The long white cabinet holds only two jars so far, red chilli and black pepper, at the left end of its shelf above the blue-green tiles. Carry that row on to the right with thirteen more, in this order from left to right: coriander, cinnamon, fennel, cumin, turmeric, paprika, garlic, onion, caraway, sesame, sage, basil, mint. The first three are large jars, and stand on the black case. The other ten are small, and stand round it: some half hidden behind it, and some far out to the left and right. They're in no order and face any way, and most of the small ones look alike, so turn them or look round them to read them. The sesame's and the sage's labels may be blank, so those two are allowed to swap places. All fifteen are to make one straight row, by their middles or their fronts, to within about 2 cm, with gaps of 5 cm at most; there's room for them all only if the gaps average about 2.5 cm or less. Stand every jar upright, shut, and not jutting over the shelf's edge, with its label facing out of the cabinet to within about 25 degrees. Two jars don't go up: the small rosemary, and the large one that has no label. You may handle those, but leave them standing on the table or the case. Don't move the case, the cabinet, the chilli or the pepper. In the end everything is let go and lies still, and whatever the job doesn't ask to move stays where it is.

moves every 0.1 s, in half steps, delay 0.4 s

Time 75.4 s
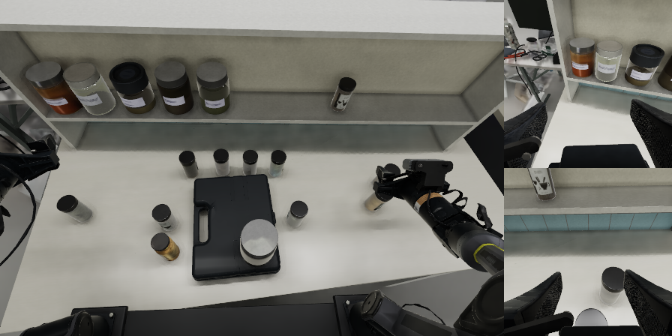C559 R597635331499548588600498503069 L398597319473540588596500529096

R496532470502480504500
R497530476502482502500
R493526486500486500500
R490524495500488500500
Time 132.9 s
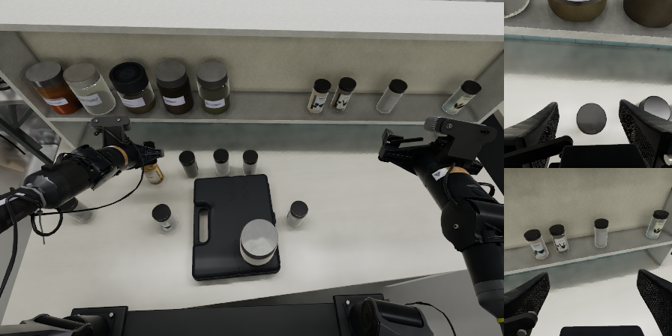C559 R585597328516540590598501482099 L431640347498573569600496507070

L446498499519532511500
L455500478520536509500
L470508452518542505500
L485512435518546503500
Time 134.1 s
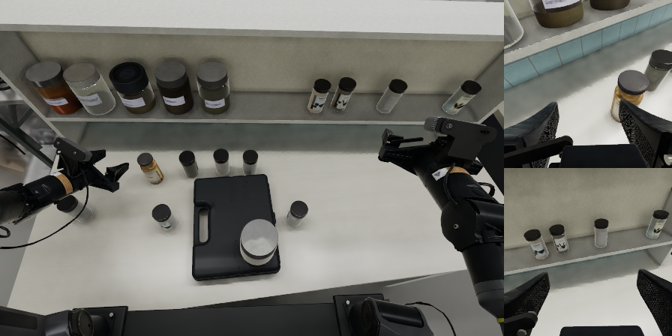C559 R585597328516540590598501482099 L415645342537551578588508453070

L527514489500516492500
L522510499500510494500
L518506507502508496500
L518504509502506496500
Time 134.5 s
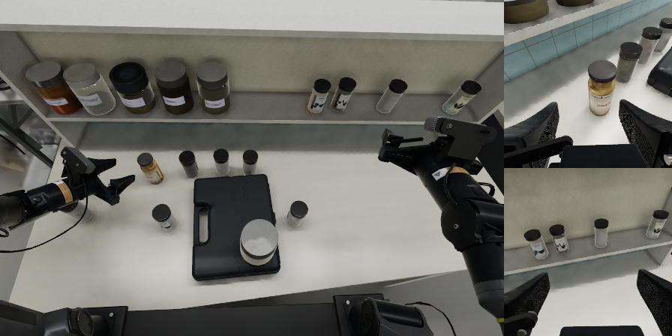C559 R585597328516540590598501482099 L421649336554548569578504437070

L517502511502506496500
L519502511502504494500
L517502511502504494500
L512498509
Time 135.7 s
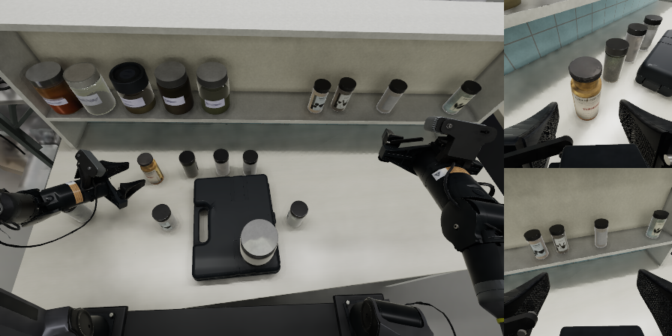C559 R585597328516540590598501482099 L427653336561547564572501431070

hold
hold
hold
L513508515
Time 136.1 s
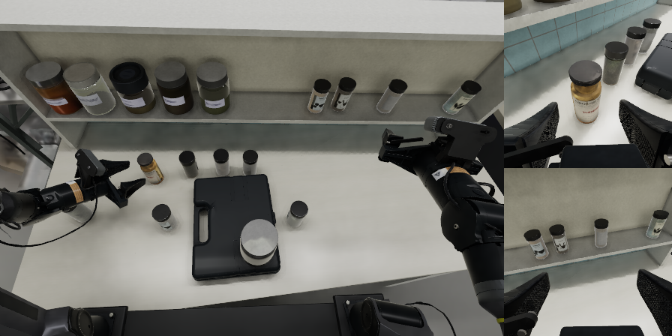C559 R585597328516540590598501482099 L427652336562546564572501430070

L529514529
L536520538
L532524540
L522524533
L517520527
L509516518
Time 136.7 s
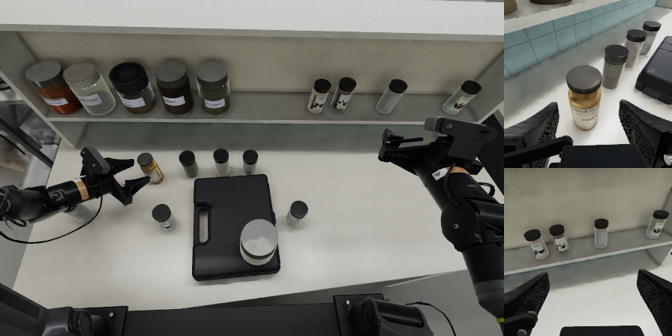C559 R585597328516540590598501482099 L431653339563545564571500430070

L505514514
L504512508
L502512506
L500510504498500504460
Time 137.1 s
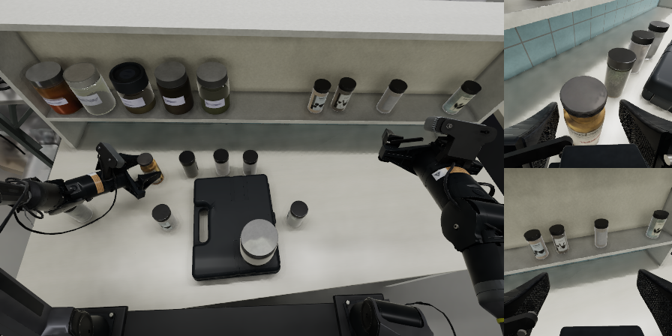C559 R585597328516540590598501482099 L435655344563544564571500430070

L496508502498500504460
L494508502498500504460
L496508500498500504460
L496508500498500504460
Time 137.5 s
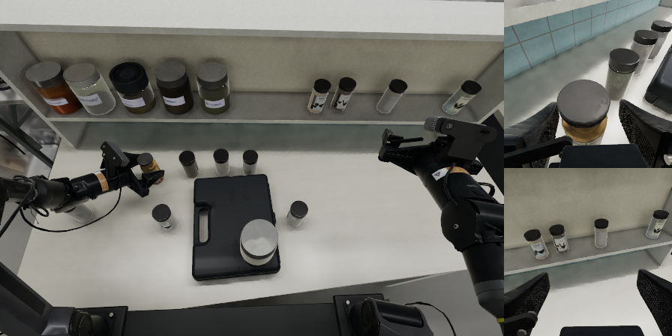C559 R585597328516540590598501482099 L437656346563544564571500430062

L496508498498500504460
L496492498
L496476498
L496452498
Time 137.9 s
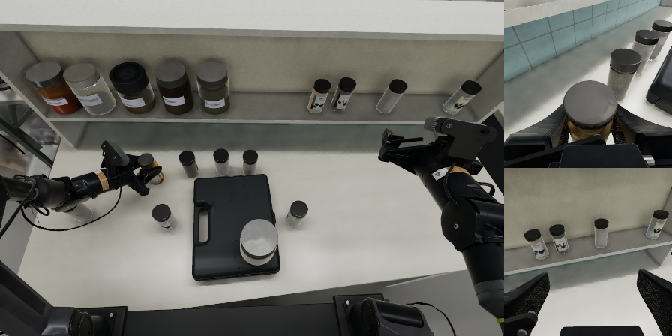C559 R585597328516540590598501482099 L437656346563544564571500430043

L498428500
L502434502
L504450504506500496490
L504470502506500496490
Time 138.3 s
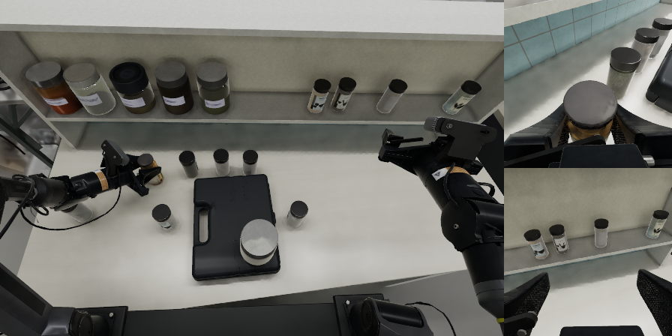C559 R585597328516540590598501482099 L437656346562547563571500430043

L504476502506500496490
L504476502506500496490
L504476502506500496490
L504480502
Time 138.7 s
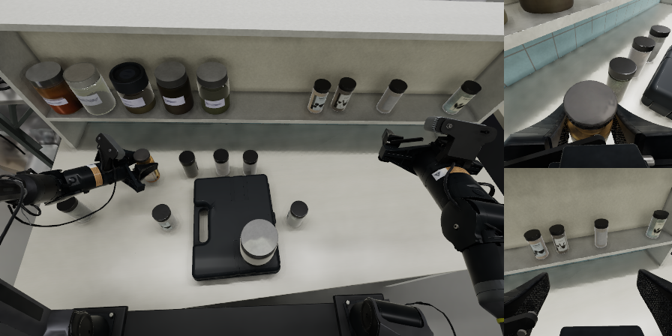C559 R585597328516540590598501482099 L436651346561548562571500430043

L504484502
L504490500
L502494500
hold
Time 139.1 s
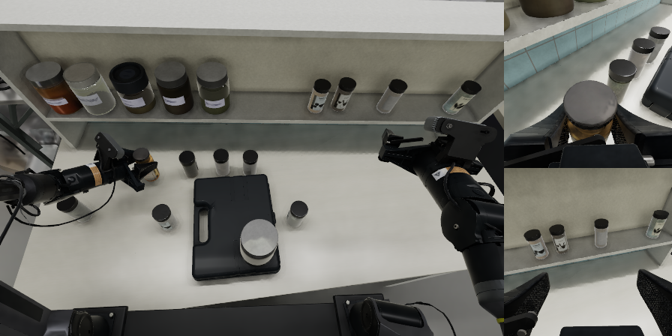C559 R585597328516540590598501482099 L436649346561548563571501430043

hold
hold
hold
L511490517506506498490
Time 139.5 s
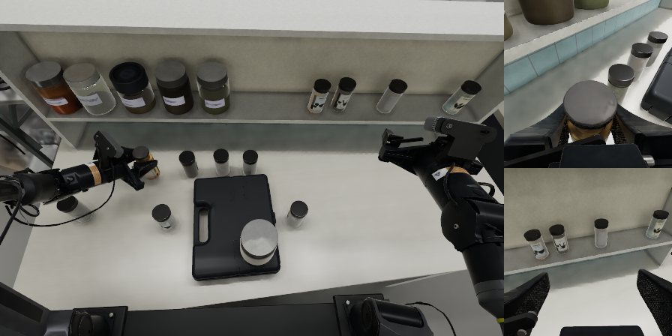C559 R585597328516540590598501482099 L437648346562546564571501430043

L522480533514514495490
L534464548518520493490
L543458552518524493490
L554442549510528495490
L562430543500530496490
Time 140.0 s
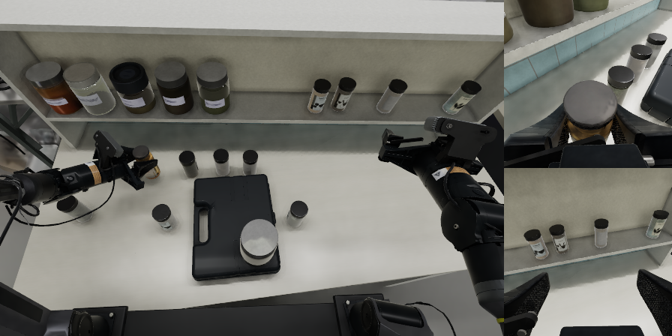C559 R585597328516540590598501482099 L437647347563544564571502429043

L567432529492528498490
L569440520488524497490
L572456510486518497490
L574466508488512495490
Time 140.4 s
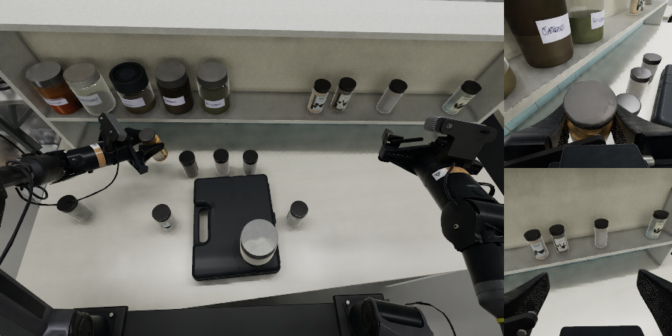C559 R585597328516540590598501482099 L443638356572535560562507422043

L576474508490504495490
L578476510494498498490
L575478514498490500490
L573472518500482500490
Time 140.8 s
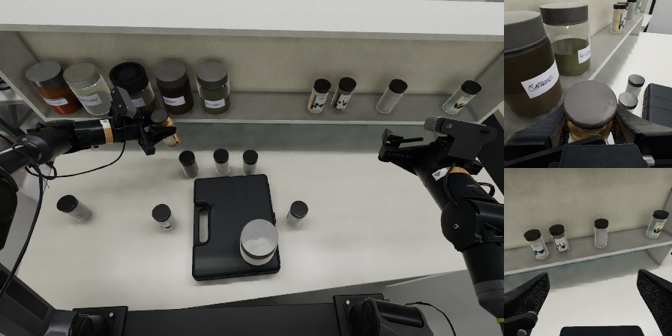C559 R585597328516540590598501482099 L453628360579536549552502415043

L573472518502478500490
L573476514500474500490
L572482512498470500490
L572482512498468502490
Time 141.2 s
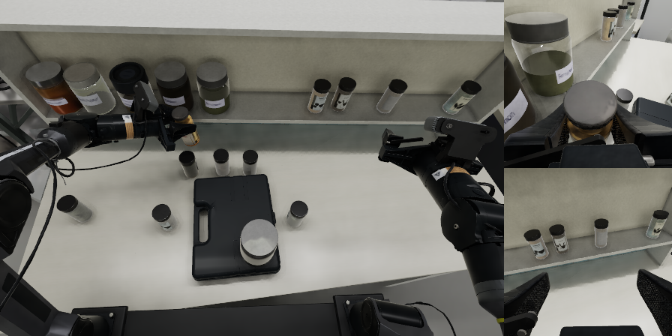C559 R585597328516540590598501482099 L468624359582536545549496413043

L569482514498464504490
L569482516498462506490
L569482516498458506490
L567476519498458508490
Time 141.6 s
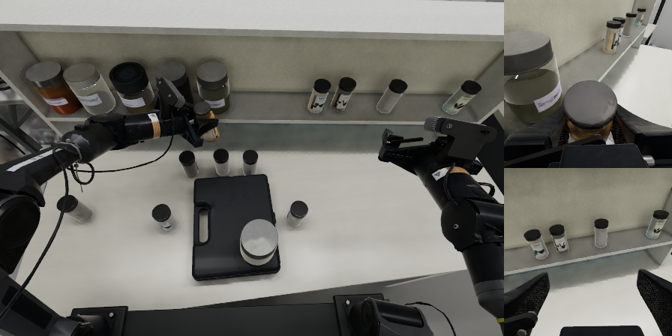C559 R585597328516540590598501482099 L482620360576536554559496419043

L565470519500458508490
L565470521499458510490
L565480519497460510490
L565488517495460510490
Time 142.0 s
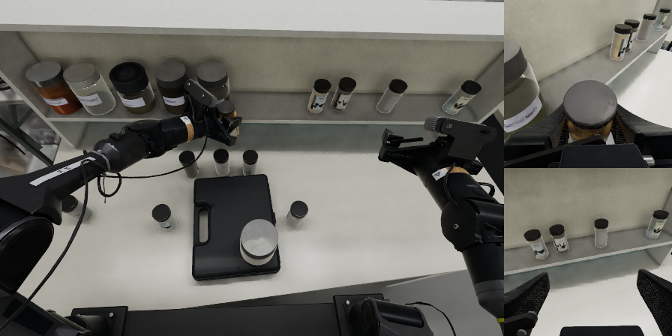C559 R585597328516540590598501482099 L495619361565539565572496431043

L563494513493464512490
L564496509491466512490
L551500517493472512490
L537504522494478510490
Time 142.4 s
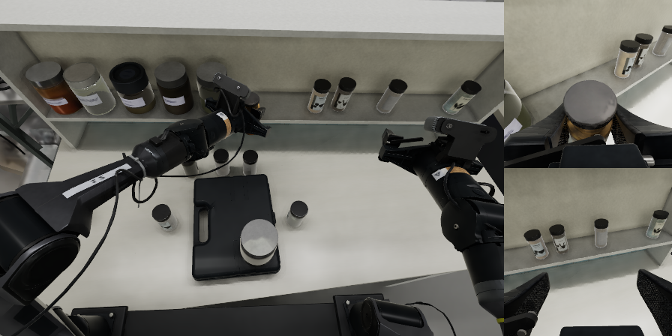C559 R585597328516540590598501482099 L507614362551540576583498445043

L516510545497486510490
L501512564500490508490
L492512578502494508490
L486512577502496508490
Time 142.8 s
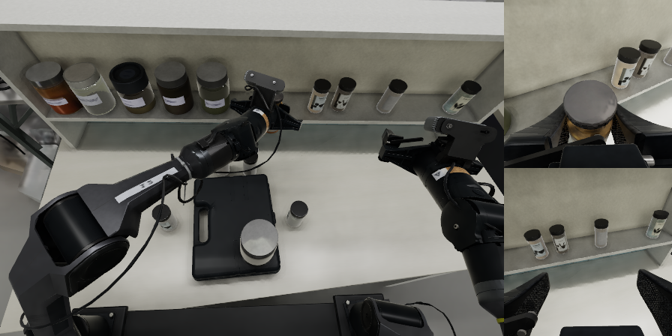C559 R585597328516540590598501482099 L521613364536545582592498461043

L483510561502496508490
L485508549502496508490
L490506542504496506490
L492504536504498506490
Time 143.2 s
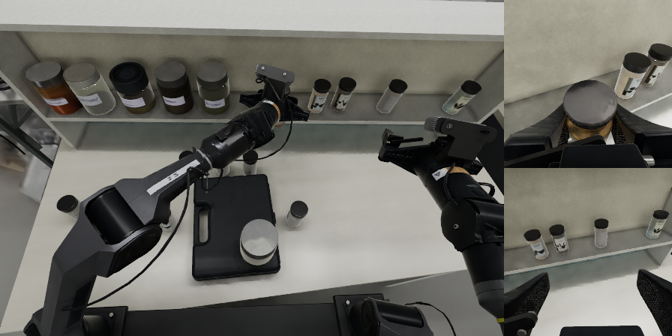C559 R585597328516540590598501482099 L524615373533546582593498464043

L490502530504498506490
L489506523504498506490
L487508519502498506490
L489508519502498504490
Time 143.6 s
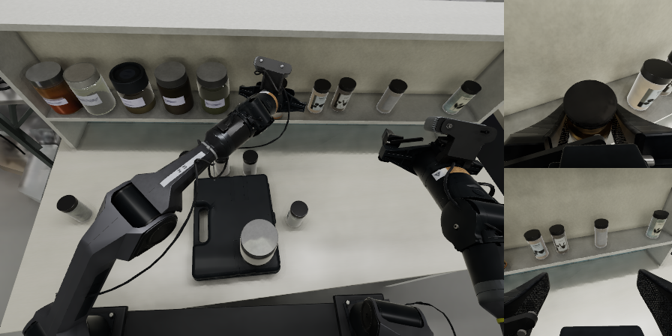C559 R585597328516540590598501482099 L523617380532547583594499465043

L491508520504498504490
L491508520504498504490
L491506516504498506490
L489506511502498506490
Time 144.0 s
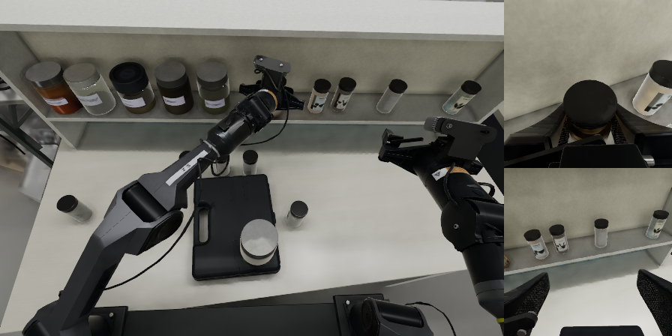C559 R585597328516540590598501482099 L523619384532546583594499465043

L490508509502498506490
L490508507500498506490
L490506507500496506490
L490508505500496506490
